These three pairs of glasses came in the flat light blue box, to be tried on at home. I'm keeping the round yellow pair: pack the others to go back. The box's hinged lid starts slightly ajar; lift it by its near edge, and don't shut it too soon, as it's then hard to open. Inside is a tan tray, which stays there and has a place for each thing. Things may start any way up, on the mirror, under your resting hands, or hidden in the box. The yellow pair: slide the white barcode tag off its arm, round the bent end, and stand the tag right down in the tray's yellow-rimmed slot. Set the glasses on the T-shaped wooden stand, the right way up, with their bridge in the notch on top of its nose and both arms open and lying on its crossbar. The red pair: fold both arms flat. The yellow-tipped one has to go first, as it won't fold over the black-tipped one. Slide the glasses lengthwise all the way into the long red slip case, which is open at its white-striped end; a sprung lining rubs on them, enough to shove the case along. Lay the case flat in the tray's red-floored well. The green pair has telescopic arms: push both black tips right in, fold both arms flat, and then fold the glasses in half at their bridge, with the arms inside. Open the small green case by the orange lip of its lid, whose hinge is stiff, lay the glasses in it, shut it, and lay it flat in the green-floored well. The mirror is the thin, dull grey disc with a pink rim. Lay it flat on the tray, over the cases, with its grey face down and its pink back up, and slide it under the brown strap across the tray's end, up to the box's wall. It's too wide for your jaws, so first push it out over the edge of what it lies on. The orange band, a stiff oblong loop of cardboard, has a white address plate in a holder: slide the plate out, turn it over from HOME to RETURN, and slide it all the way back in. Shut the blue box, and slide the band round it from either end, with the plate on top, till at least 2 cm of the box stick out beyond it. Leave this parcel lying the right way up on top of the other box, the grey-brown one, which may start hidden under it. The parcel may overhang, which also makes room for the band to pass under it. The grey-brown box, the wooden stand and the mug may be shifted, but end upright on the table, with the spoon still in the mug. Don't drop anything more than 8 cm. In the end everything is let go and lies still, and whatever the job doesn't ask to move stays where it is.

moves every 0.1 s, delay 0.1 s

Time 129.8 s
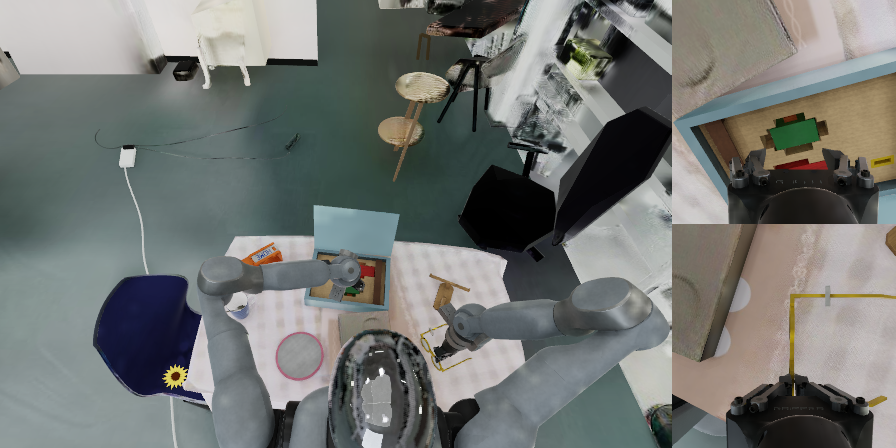C551 R582802344491600497589509546005e629650319 L515798412514593535410498544066e423699358

R477492524502471499496 L499485476499528500488
R475492523502471499496 L498485477499527500483e482476488
R474492523502471500496e457488522 L498486476499527500488e490458490
R474492524501471500496e453486521 L496485478500527501489
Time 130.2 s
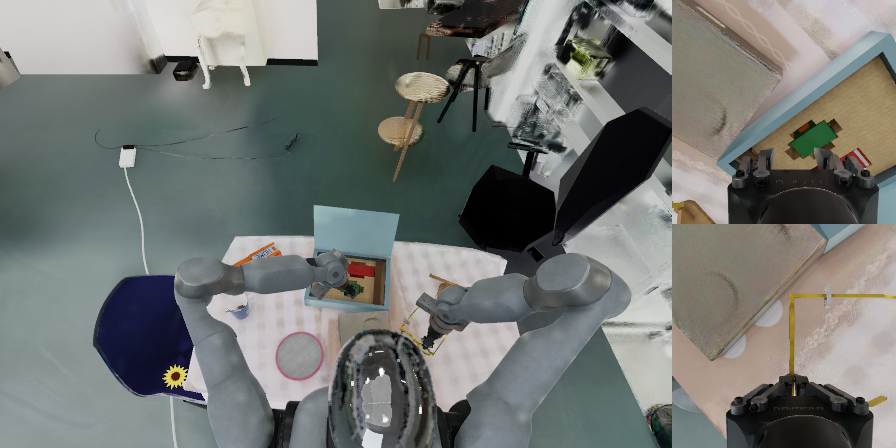C551 R573799353493600497561507579005e614645329 L515792403527593525436499576047e414691353

R477492524502471499496 L494485478500527502494
R475492525502471500496 L495486478499527501500e498467490
R474492524501471500496 L495485478499527501500e502465491
R474492525502472500496 L495486479500527501500
